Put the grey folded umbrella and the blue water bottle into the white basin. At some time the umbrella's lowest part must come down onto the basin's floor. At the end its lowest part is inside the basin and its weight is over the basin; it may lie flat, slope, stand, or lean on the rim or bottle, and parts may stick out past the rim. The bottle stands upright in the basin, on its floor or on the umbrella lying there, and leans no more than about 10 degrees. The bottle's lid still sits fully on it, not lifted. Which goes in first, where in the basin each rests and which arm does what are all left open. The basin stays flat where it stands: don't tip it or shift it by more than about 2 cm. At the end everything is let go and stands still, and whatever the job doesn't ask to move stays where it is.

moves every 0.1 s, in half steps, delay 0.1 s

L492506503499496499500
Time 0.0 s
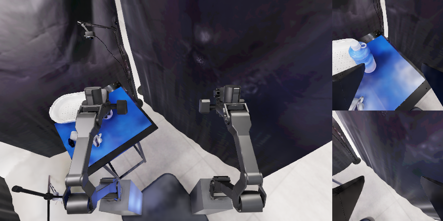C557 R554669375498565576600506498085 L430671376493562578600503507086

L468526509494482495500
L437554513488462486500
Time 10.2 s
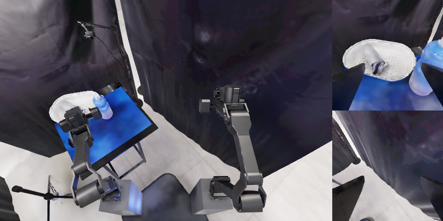C557 R554669375498565576600506498085 L388696379456537582588499548085

L611560520500530500500
L547524505500514500500
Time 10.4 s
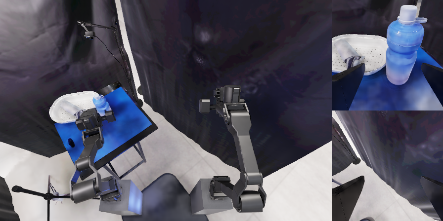C557 R554669375498565576600506498085 L403704383469538587594499534085

L508506500
hold
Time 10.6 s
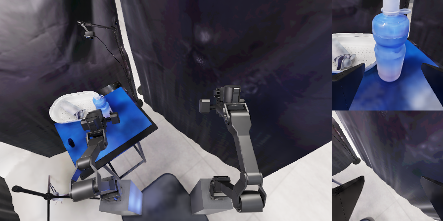C557 R554669375498565576600506498085 L406706384472537588595499531085

hold
hold
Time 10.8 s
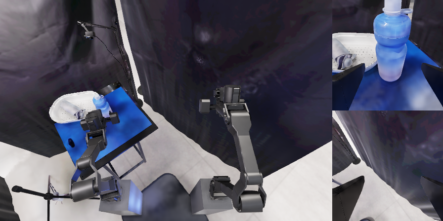C557 R554669375498565576600506498085 L406706384472538588595499531085

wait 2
L499502510
L492506533
L484514559
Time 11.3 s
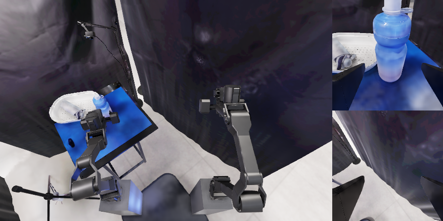C557 R554669375498565576600506498085 L406706385472538588595499531085

L478524577
L477534582
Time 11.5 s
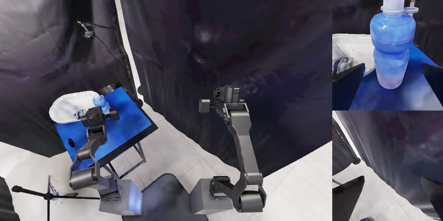C557 R554669375498565576600506498085 L404708392472538588595499531085

L479536570
L485528546
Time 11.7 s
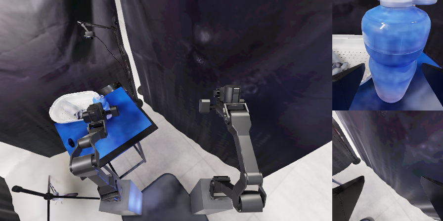C557 R554669375498565576600506498085 L402712400472538588595499531085

L494512519
L499502504
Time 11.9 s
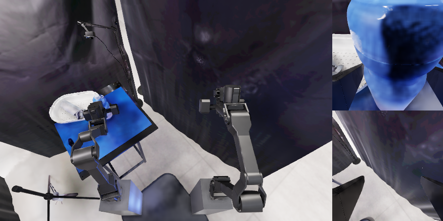C557 R554669375498565576600506498085 L401715403472538588595499531085

hold
hold
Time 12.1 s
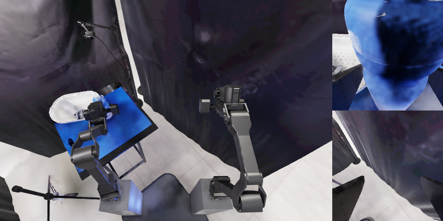C557 R554669375498565576600506498085 L400715404472538588595499531085

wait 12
L500500500500498500464
L501500501500500500464
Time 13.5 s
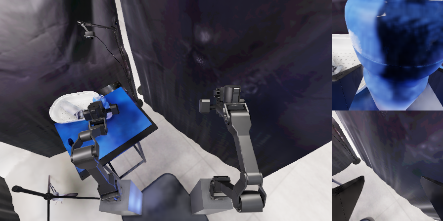C557 R554669375498565576600506498085 L400715404472538588595499531079

L501500501500500500478
L500498500501500501481
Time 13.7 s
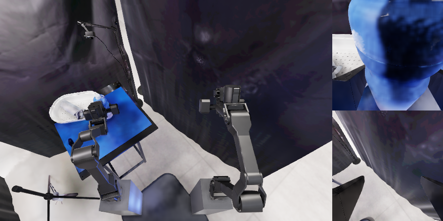C557 R554669375498565576600506498085 L401715404472538588595499531070

L497498500501500501481
L499502499500500500481
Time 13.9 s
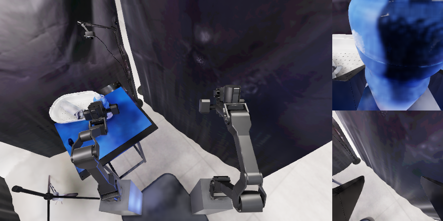C557 R554669375498565576600506498085 L401715404472538588595499531069

L508492497
L517484494
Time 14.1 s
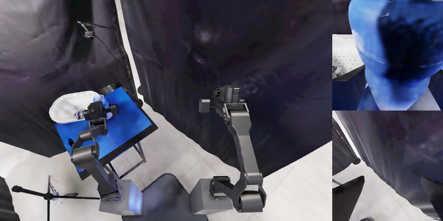C557 R554669375498565576600506498085 L401715404472538588595499531069

L514466497
L504452498
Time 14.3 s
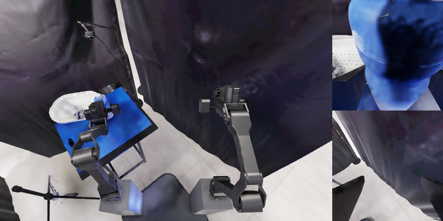C557 R554669375498565576600506498085 L403713403472538588595499530069

L492426503501496499490
L485408508503494500490
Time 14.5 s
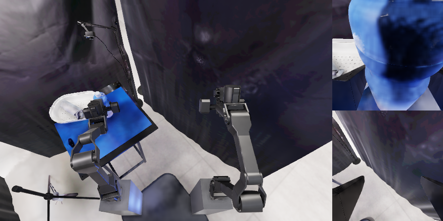C557 R554669375498565576600506498085 L403707403472538588595499531069

L466410520501494501490
L447422528500494500484
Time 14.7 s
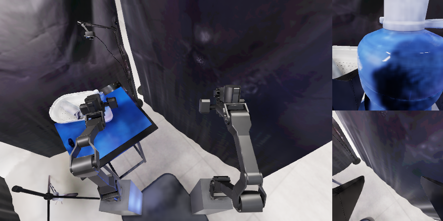C557 R554669375498565576600506498085 L400698405470538588594499533063

L443438529500494500491
L450456528500494500491
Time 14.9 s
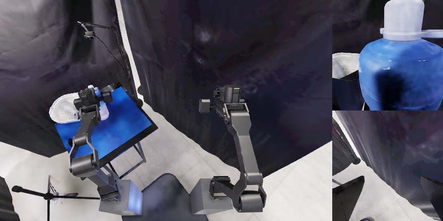C557 R554669375498565576600506498085 L394691408467538587593499536059

L474478517501496501491
L492494506
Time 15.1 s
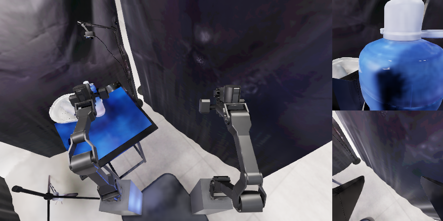C557 R554669375498565576600506498085 L390688410466538586593499537059

hold
hold
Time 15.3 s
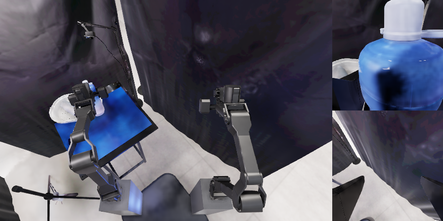C557 R554669375498565576600506498085 L390687410466537586593499537059

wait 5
L495500506503500500490
L478498524509498502490
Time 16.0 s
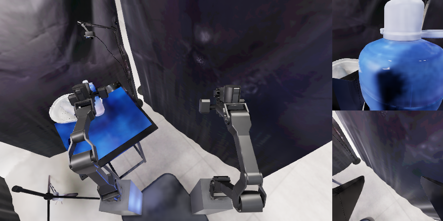C557 R554669375498565576600506498085 L390687411466537586593499537059

L455498543514494505490
L439498558523492507490
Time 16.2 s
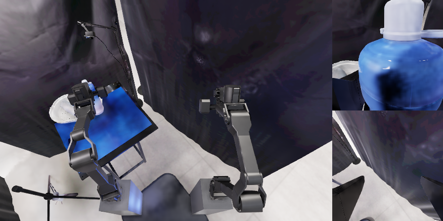C557 R554669375498565576600506498085 L387688413464534587592499538059

L428500561527490509490
L420504557530490511490
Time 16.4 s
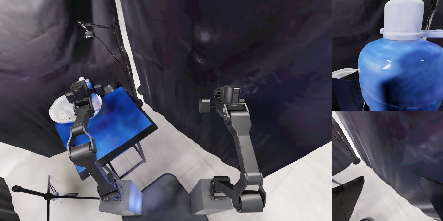C557 R554669375498565576600506498085 L380688419461526588591498541059

L423510549527490512490
L431512537525492512490
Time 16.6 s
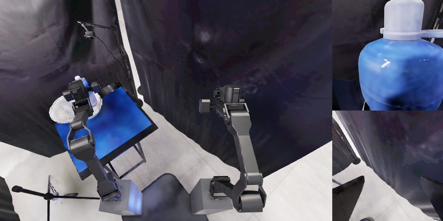C557 R554669375498565576600506498085 L372689425457515589590498544059

L447512525519494509490
L468506514513496506490
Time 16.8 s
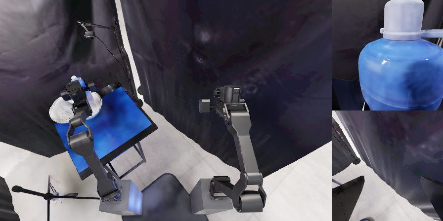C557 R554669375498565576600506498085 L366691428454507588588497547059

L486502506506498503490
L497498503
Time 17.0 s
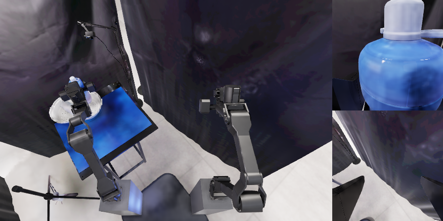C557 R554669375498565576600506498085 L363691429453503588588497547059

hold
hold
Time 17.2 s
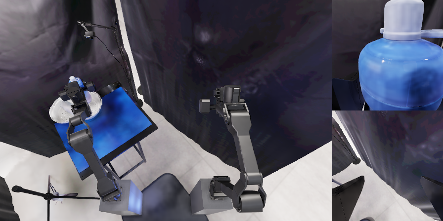C557 R554669375498565576600506498085 L363691429453502588588497547059

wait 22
L499504499
L501506499
L501508499
L500510500
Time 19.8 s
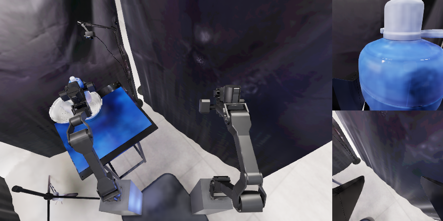C557 R554669375498565576600506498085 L363692429453502588588497547059

L500508500
L499508499
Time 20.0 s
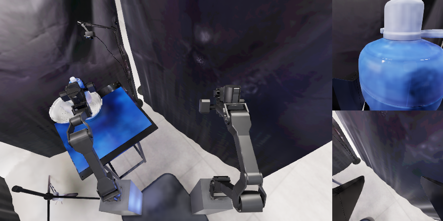C557 R554669375498565576600506498085 L363693429453502588588497547059

L499510501
L499514501
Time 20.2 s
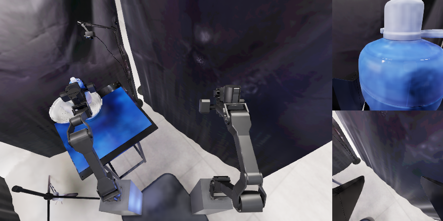C557 R554669375498565576600506498085 L363693429453502588588497547059

L500512500
L500508500
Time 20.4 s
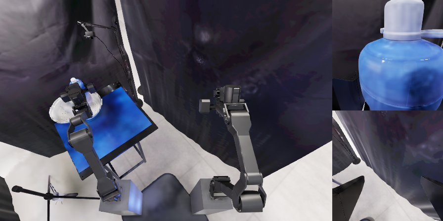C557 R554669375498565576600506498085 L363694429453502588588497547059

L500508500
L500508500
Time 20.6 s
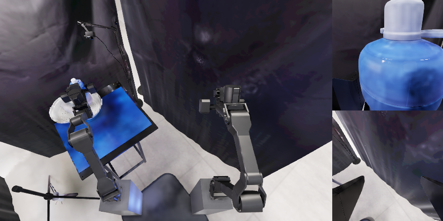C557 R554669375498565576600506498085 L363695429453502588588497547059

L499512499
L500512500
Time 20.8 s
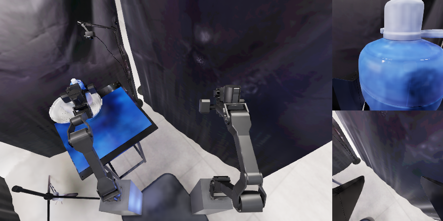C557 R554669375498565576600506498085 L363696429453502588588497547059

L500510500
L500508500
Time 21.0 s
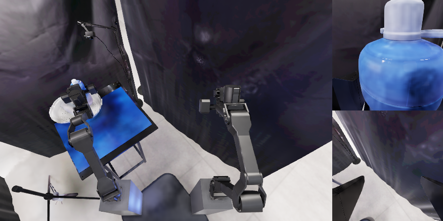C557 R554669375498565576600506498085 L363697429453502588588497547059

L500510500
L500512500
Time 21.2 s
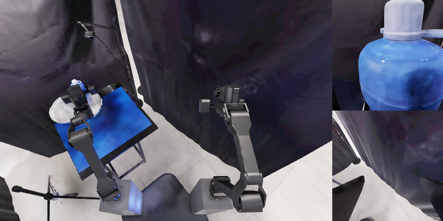C557 R554669375498565576600506498085 L363697429453502588588497547059

L500512500
L497510500
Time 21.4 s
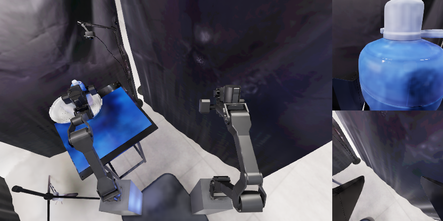C557 R554669375498565576600506498085 L363698429453502588588497547059

L499508501
L500510500
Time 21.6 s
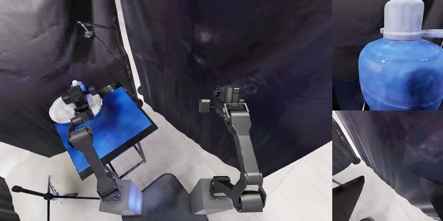C557 R554669375498565576600506498085 L363699429453502588588497547059

L499508499
L500510500
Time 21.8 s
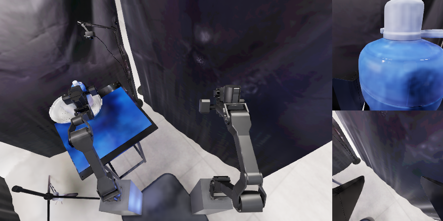C557 R554669375498565576600506498085 L363700429453502588588497547059

L500512500
L500510500
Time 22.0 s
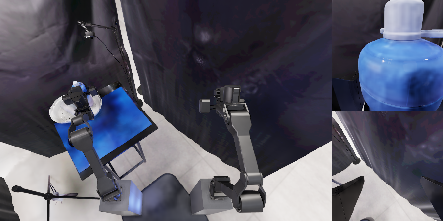C557 R554669375498565576600506498085 L363701429453502588588497547059

L497510500
L497510500
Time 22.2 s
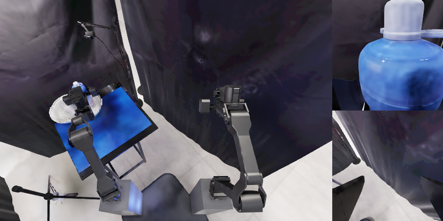C557 R554669375498565576600506498085 L363702429453502588588497547059

L500508500
L500510500
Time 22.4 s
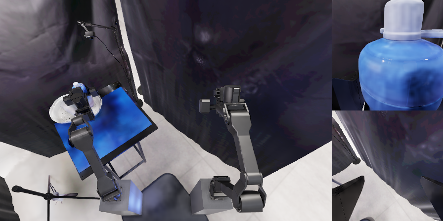C557 R554669375498565576600506498085 L363702429453502588588497547059

L499510499
L500510500
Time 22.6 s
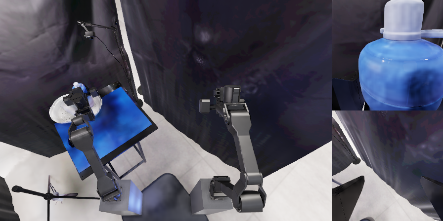C557 R554669375498565576600506498085 L363703429453502588588497547059

L500512500
L500514500
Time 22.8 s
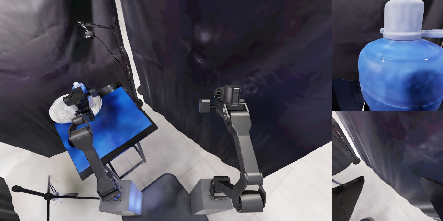C557 R554669375498565576600506498085 L363702429453501588588497547059

L500500500
L500500500500500500490
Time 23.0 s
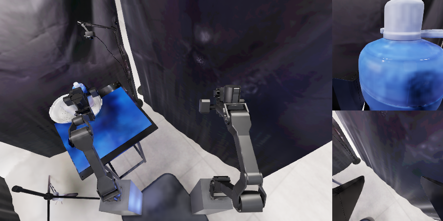C557 R554669375498565576600506498085 L363702429453501588588497547059

L499504499
hold
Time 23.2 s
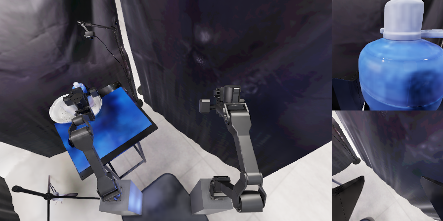C557 R554669375498565576600506498085 L363702429453501588588497547059

L500504500
L500504500
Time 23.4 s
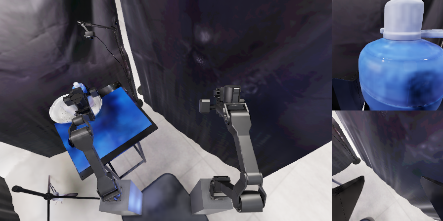C557 R554669375498565576600506498085 L363702429453501588588497547059

hold
L500504500
L500504500500500500528
L500502500500500500528
